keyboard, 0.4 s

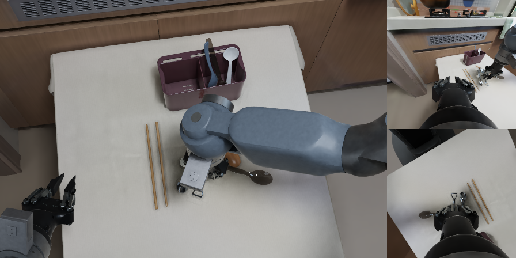R 26 1137 312, 0 100 1, -94 0 34, 21. L -242 978 260, 13 65 75, 99 0 -17, 22. Camera 1154, 0 94 35, 100 0 0

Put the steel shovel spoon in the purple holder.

R> d2 f2 w1 L> x1
